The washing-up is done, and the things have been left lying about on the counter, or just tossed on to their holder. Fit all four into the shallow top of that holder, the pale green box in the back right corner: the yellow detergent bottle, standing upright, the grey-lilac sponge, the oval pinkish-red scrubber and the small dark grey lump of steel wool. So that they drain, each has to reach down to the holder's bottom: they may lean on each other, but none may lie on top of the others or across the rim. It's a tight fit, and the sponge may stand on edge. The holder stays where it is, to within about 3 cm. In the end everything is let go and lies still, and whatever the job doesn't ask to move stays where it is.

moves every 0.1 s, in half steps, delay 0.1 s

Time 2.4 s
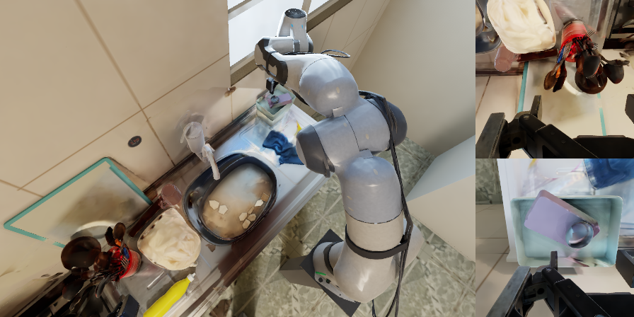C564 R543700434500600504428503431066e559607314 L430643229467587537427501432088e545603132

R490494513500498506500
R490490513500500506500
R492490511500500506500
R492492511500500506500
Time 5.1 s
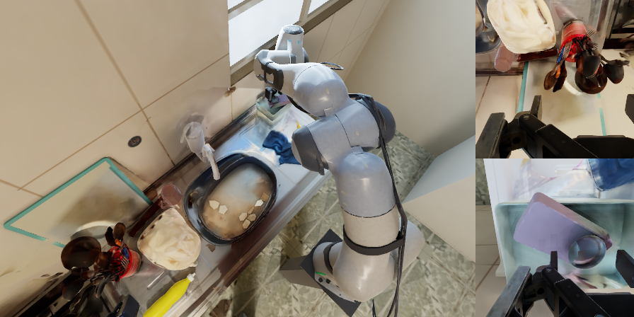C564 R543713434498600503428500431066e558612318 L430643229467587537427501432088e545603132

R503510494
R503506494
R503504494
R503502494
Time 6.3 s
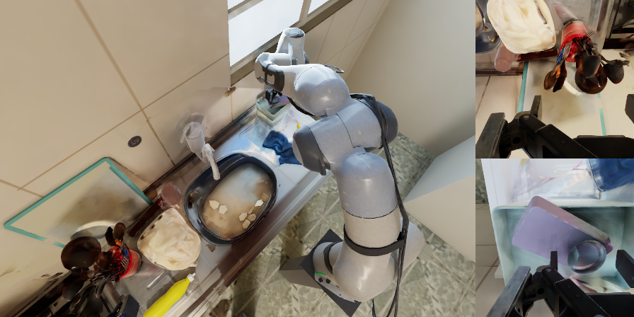C564 R543714433496600504428501431066e559611317 L430643229467587537427501432088e545603132

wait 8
R503502503
R503502503
R503502503
R503502503
R503502503500500500460
R503502503500500500460
R502500504500500500460
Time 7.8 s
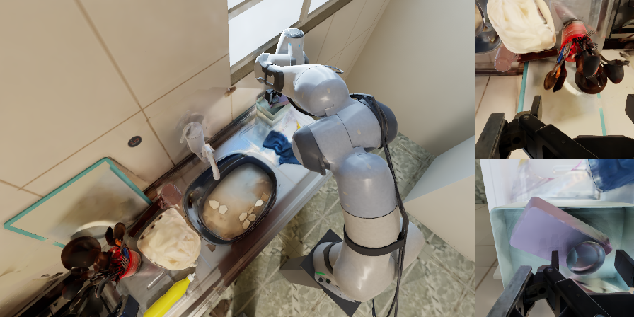C564 R543715433497600504428500431048e559611317 L430643229467587537427501432088e545603132

R502500504500500500460
R500498503500500500475
R500498503500500500479
R500498503500500500479
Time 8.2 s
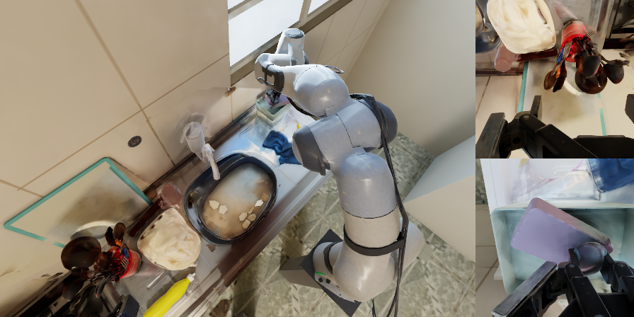C564 R544715433497600504428501431028e559611317 L430643229467587537427501432088e545603132

R500498503500500500479
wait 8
R500478506501508501490
R500458511504518501490
R506454528507526501490
R511458541507532501490
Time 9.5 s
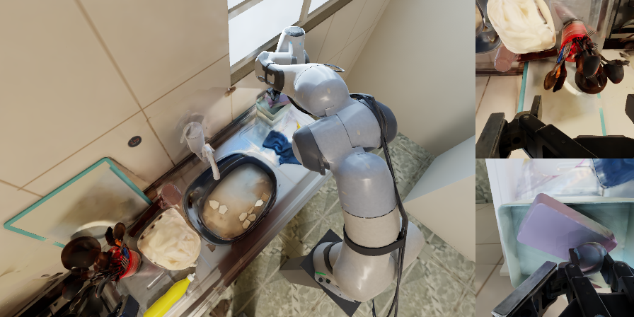C564 R544711436497600507424502435028e559611318 L430643229467587537427501432088e545603132

R512474545506532503490
R512492548506530503490
R511506546503526503490
R506512537503520503490
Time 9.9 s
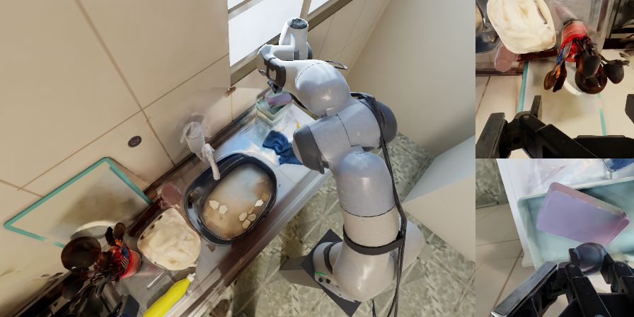C564 R546707442498599511417504444028e559612319 L430643229467587537427501432088e545603132

R503516531503518503490
R498516526502516504490
R498514523502516504490
R498512523503514506490
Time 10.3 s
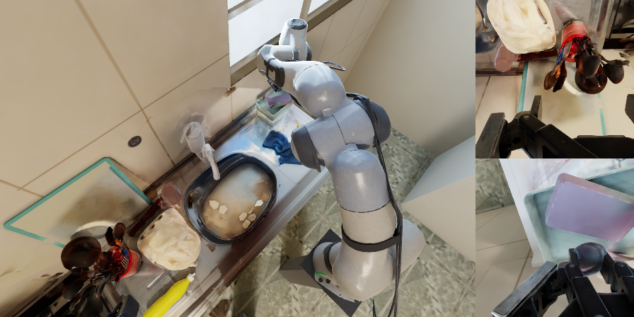C564 R548710446499599512413505450028e559617322 L430643229467587537427501432088e545603132

R499510521504514504490
R500510523504514504490
R500510523504514504490
R499506518504512504490
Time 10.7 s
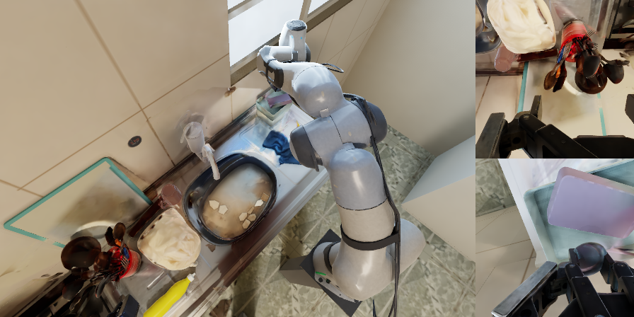C564 R548712448499599513411505454028e559619323 L430643229467587537427501432088e545603132

R499504516503508503490
R497500511503508503490
R496498510502506504490
R497498509502506504490
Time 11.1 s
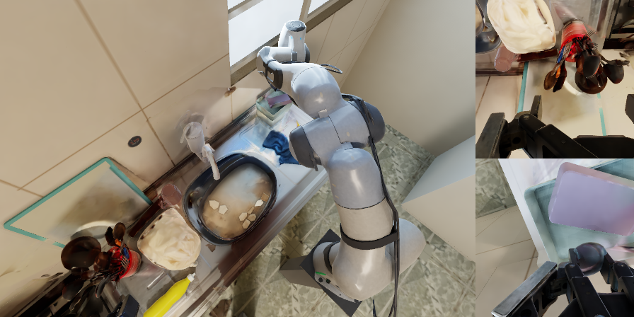C564 R548712449500599513411506455028e559620324 L430643229467587537427501432088e545603132

R499500507502506504490
R500500506502506504490
hold
hold
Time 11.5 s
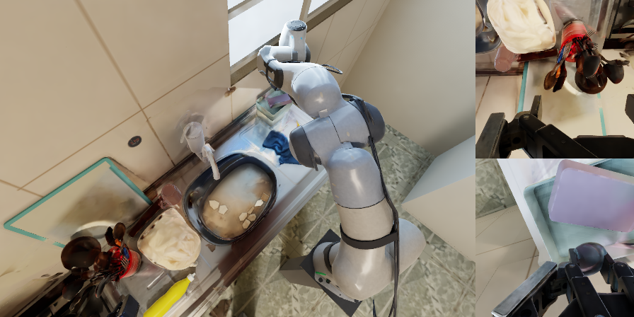C564 R548712449499599514410505457028e559620324 L430643229467587537427501432088e545603132

hold
hold
hold
hold
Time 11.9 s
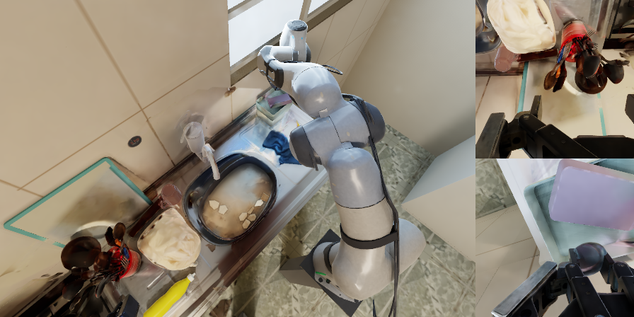C564 R548712450498599514409504458028e560620324 L430643229467587537427501432088e545603132

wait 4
R500508500507502510490
R500516500516504521490
R503524494522506529490
R507526479522504532490
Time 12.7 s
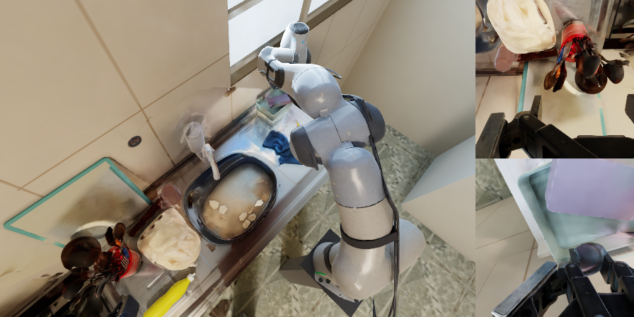C564 R546715454491597522408500461028e561620324 L430643229467587537427501432088e545603132

R506524467516502527490
R505520460509500520490
R501518459503498511490
R498516465502496507490
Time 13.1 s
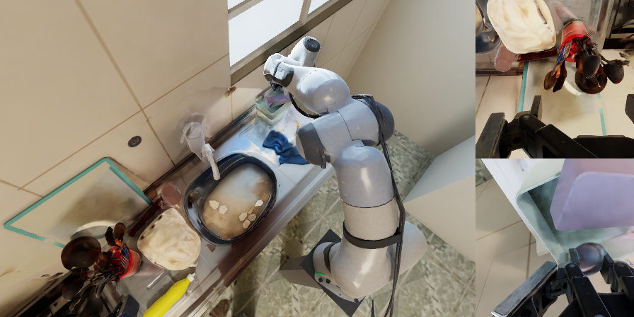C564 R548719454480593530407492464028e563617324 L430643229467587537427501432088e545603132

R495514470500494503490
R495512473500494503490
R495512476
R497514477
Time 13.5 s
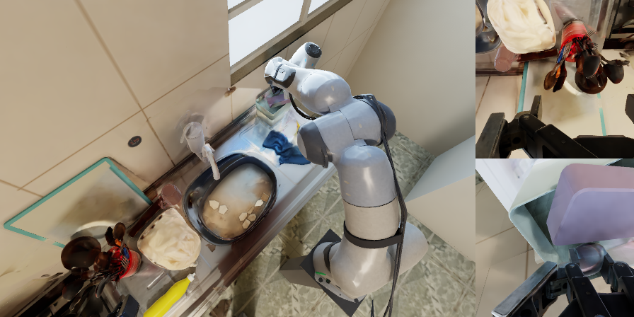C564 R548722452479593531407491464028e564617324 L430643229467587537427501432088e545603132

R498512479
R498508482
R500504483
R498502484
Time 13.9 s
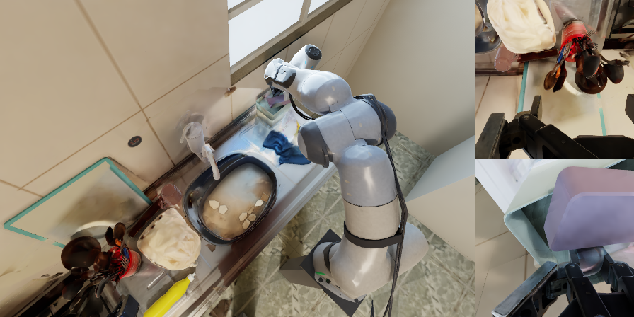C564 R548723452479593530407490464028e564617324 L430643229467587537427501432088e545603132

R498502484
R498502484
R498500484
R498498484
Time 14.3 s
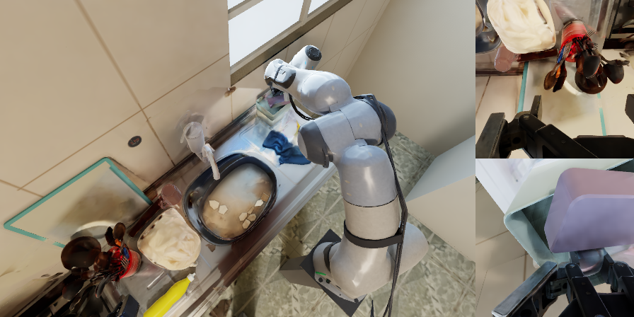C564 R548724451478593531408491463028e564617324 L430643229467587537427501432088e545603132

R498496487
R500496489
R500496492
R501498496
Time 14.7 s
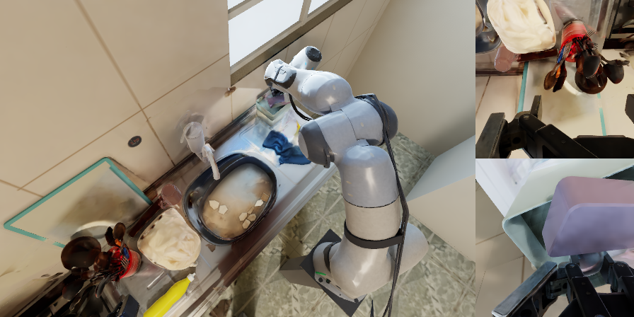C564 R547724450478593530408491462028e564616323 L430643229467587537427501432088e545603132

hold
hold
hold
hold
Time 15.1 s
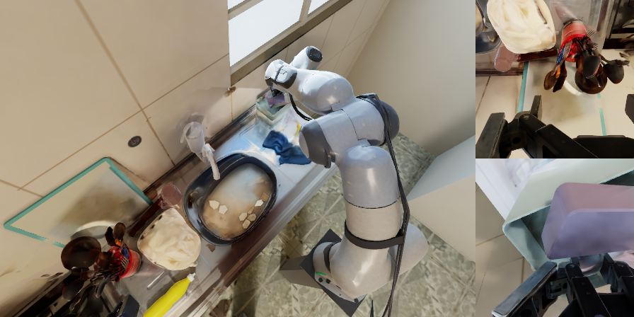C564 R548723449478593530408490462027e564615323 L430643229467587537427501432088e545603132

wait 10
R499500504500500500520
R499500504500500500520
R500500503499500499520
R499500501499500499510
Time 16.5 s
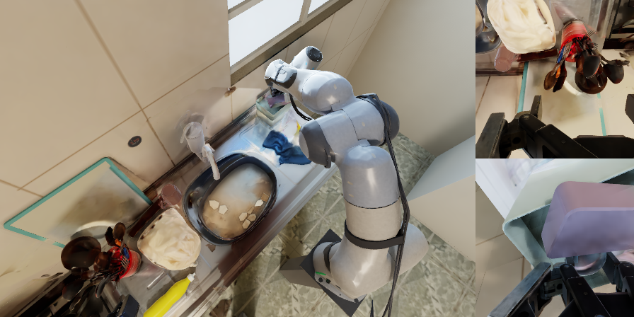C564 R547723450478593530408490462047e564615323 L430643229467587537427501432088e545603132

hold
hold
hold
R501504501
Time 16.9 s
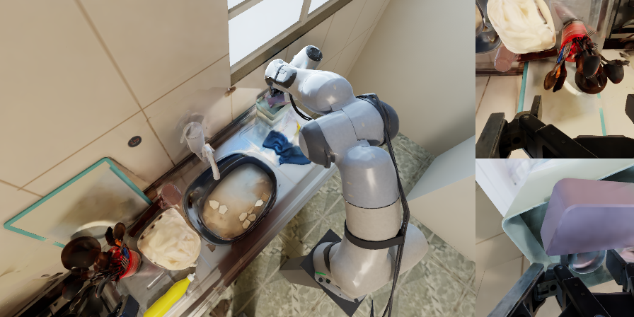C564 R547723449478593530408490461047e564615323 L430643229467587537427501432088e545603132

R501504501
R503504503
R501504501
hold
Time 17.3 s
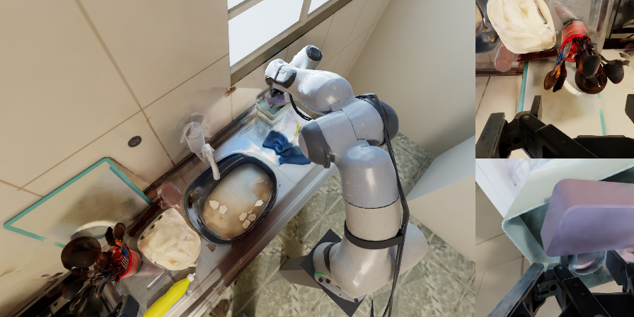C564 R547723450478593530408490462047e564616323 L430643229467587537427501432088e545603132

hold
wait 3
R503484500
R503470500
R501446499
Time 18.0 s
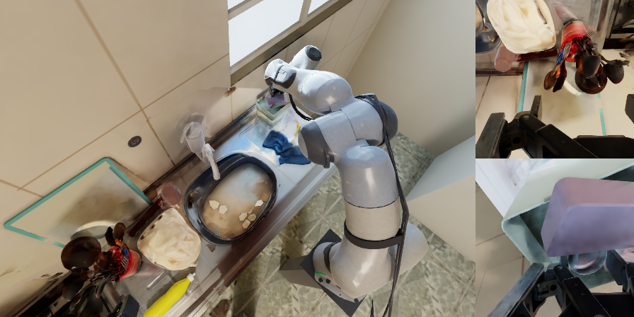C564 R547723450478593530408491462047e564615323 L430643229467587537427501432088e545603132

R501426493
R505424483492514503500
R509428476482530505500
R514444471470546508500
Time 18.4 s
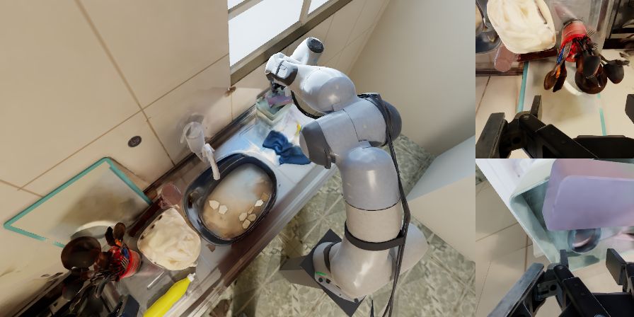C564 R548714450480594528406489468047e564613321 L430643229467587537427501432088e545603132

R515460473465556508500
R517472477462562508500
R518480481461566509500
R518486487462566508500
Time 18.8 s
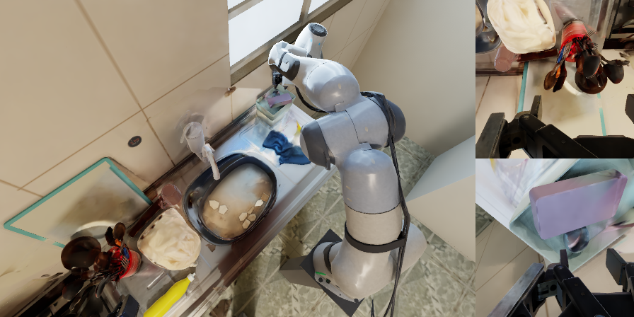C564 R550708446482597517402482497047e564612320 L430643229467587537427501432088e545603132

R518492490461566506500
R520494491461566506500
R523494494459566508500
R524494495461566509500
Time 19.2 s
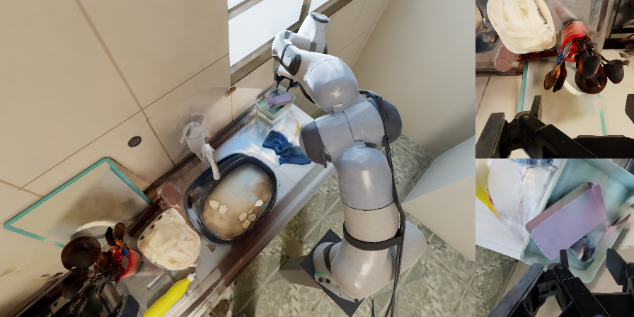C564 R552705442482598500410483540047e565616324 L430643229467587537427501432088e545603132

R524492498462566511500
R521492498462566514500
R514492497462568516500
R508492497464568518500
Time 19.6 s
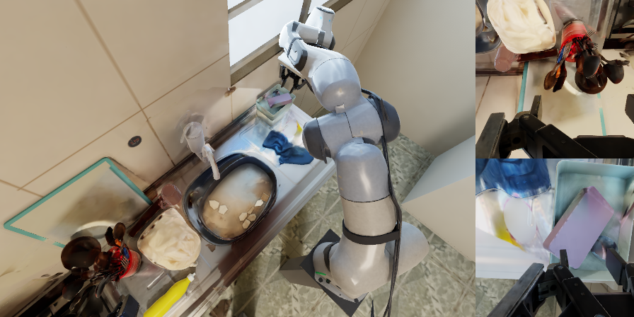C564 R557704439480597488427493568047e569621328 L430643229467587537427501432088e545603132

R507492498465568519500
R504492498464568521500
R503490497465568522500
R503490500469562520500
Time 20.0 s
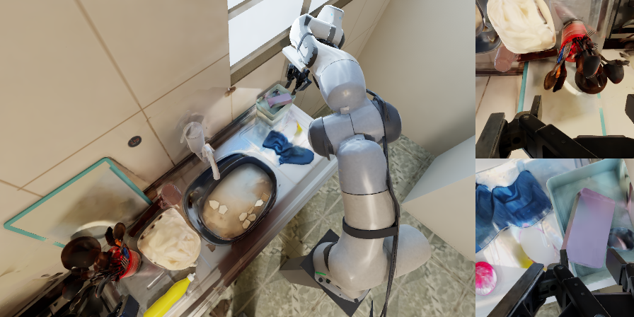C564 R560704436469592477461509592047e576627332 L430643229467587537427501432088e545603132

R503490500472556520500
R499488501476546519500
R496486502481540517500
R492486506488528516500
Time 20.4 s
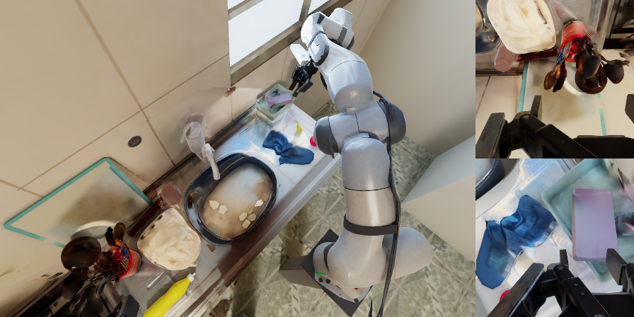C564 R563704434460588474486522596047e580630334 L430643229467587537427501432088e545603132

R489486506492522517500
R486486509498514517500
R486486509499508516500
R486488509502504516500
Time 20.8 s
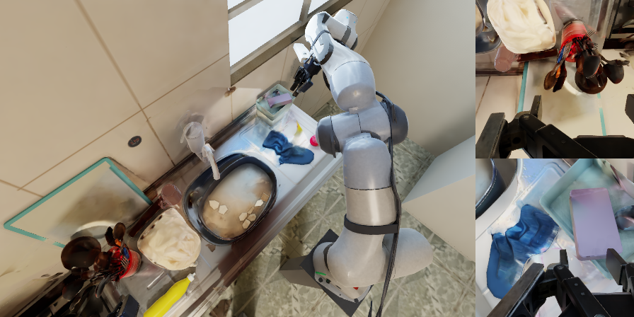C564 R563704434457586474493526596047e582630334 L430643229467587537427501432088e545603132

R486488509503504514500
R487488510503504514500
R493490510503502511500
R499492507503502508500
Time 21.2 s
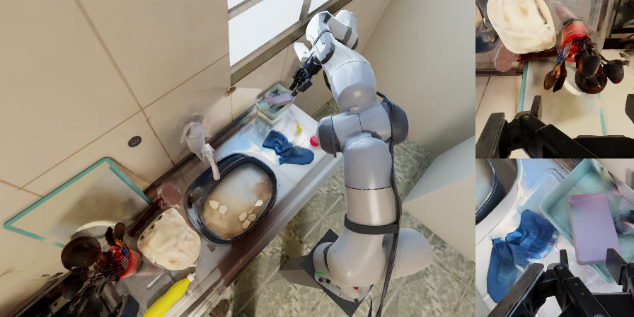C564 R561703434453585474494526596047e582630334 L430643229467587537427501432088e545603132

R499494504
R497496503
R496498502
hold
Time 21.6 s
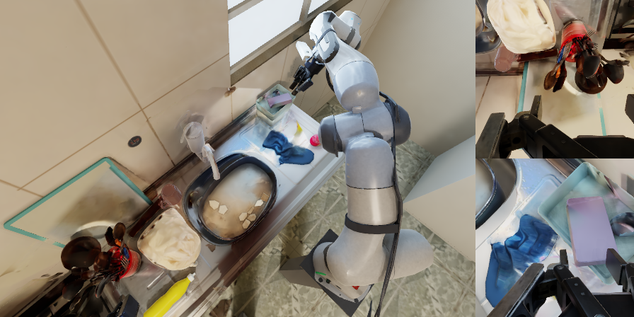C564 R561703435451583475494525597047e583630334 L430643229467587537427501432088e545603132

hold
hold
hold
hold
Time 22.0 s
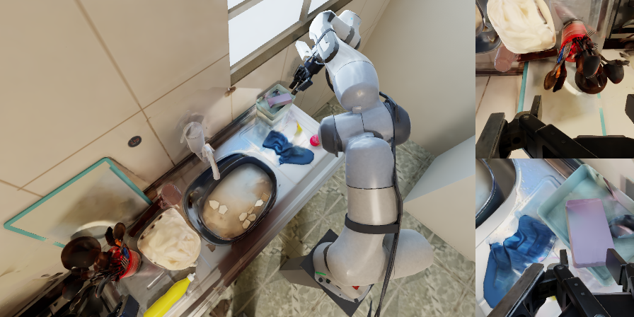C564 R561703435451584476493524597047e583630334 L430643229467587537427501432088e545603132

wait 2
R503502497
R503502497
R504502496
R504502496
R496520504500500497531
R488538513501500499531
R488536513501500499529
R483548512501500499516
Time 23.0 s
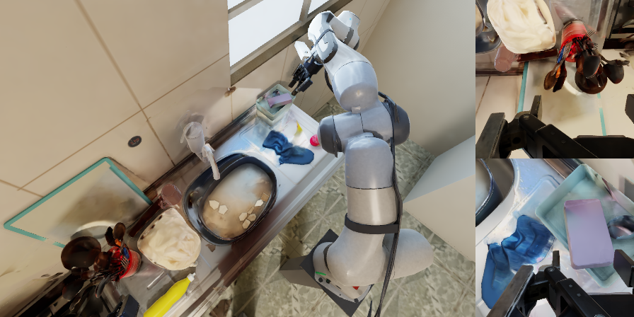C564 R560705436451584476494524597075e583631335 L430643229467587537427501432088e545603132

R482550510
R483548509
R486538506
R489532503
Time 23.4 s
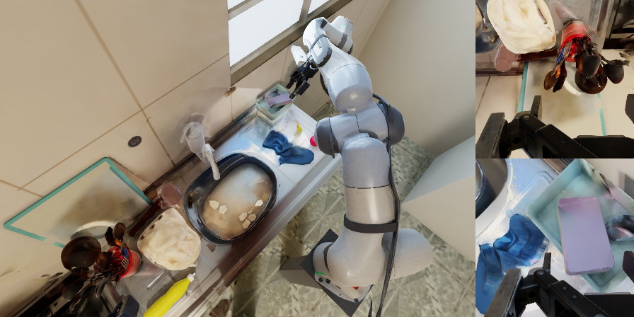C564 R558711437452585476494524597078e581633335 L430643229467587537427501432088e545603132

R490528502
R489526500
R489526500
R487526499
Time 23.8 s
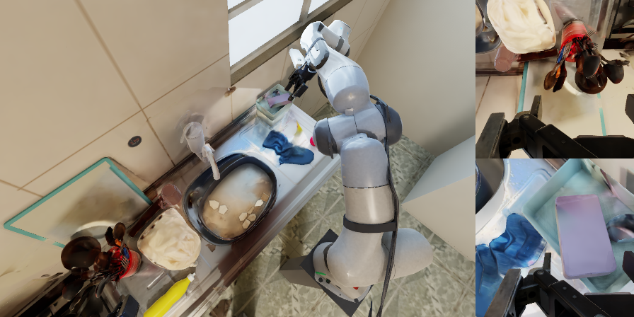C564 R557714437453585476494524597078e581634335 L430643229467587537427501432088e545603132

R487526499
R489524500
R490518502
R492514503
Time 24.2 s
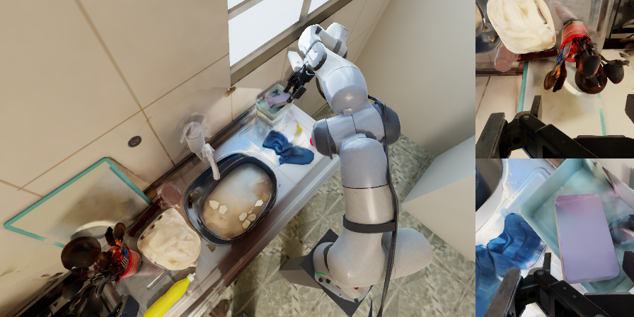C564 R556716436453585476494524597078e580634335 L430643229467587537427501432088e545603132

R494510503
R494510503
R494510503
R494508503
R496508504
R496506504
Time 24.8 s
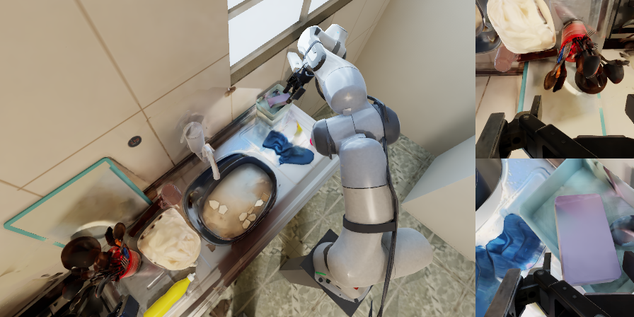C564 R556717436453585476494524597078e580634335 L430643229467587537427501432088e545603132

R499502504
R500498506
R500496506
R502496504
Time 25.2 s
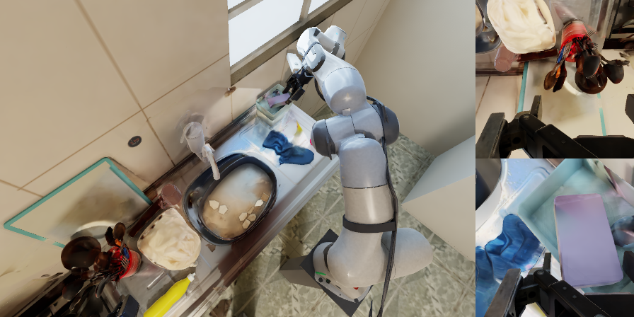C564 R555718436452585476494524597078e580635335 L430643229467587537427501432088e545603132

R502496504
R500496503
hold
hold
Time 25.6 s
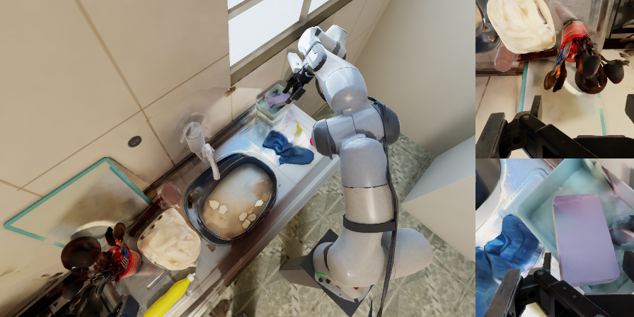C564 R556717437451584477494523597078e580635336 L430643229467587537427501432088e545603132

hold
hold
hold
hold
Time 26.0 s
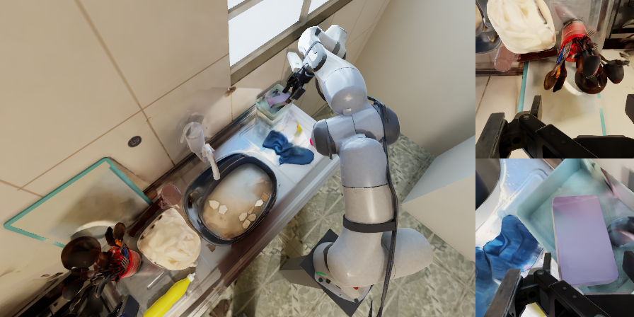C564 R556717437452584477494523597078e580635336 L430643229467587537427501432088e545603132

hold
hold
hold
R501498499499500499460
R501500499499500499460
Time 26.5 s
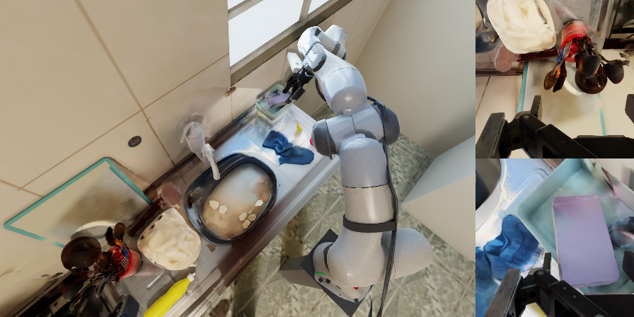C564 R555717437452584476493523597076e580635336 L430643229467587537427501432088e545603132

R501500501499502499460
R501502501499502499467
R500504500499502499475
R500502500499502499475
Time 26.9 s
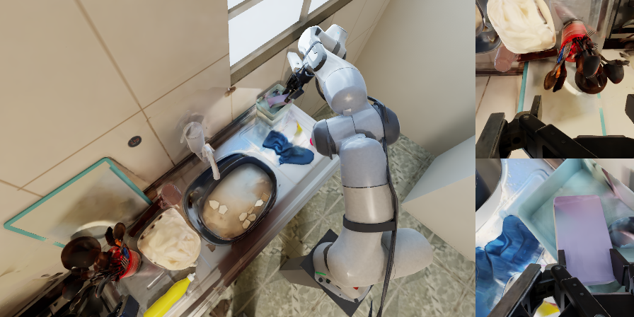C564 R556717437451584476494524597051e580635336 L430643229467587537427501432088e545603132

R500502500500500500475
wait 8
R503484497
R503466494
R501438487
